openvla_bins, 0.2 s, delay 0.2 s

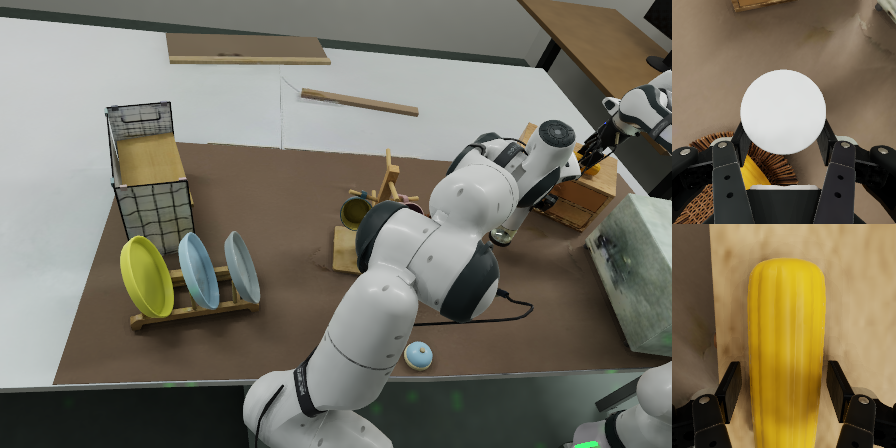R 747 -191 1399, -39 53 76, 45 -61 65, 66. L 491 -60 1189, 18 33 93, 76 55 -34, 59. Camera 966, 18 -65 -74

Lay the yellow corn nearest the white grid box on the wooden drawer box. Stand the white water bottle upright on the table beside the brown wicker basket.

128 127 127 128 128 128 194 132 131 129 128 129 130 54
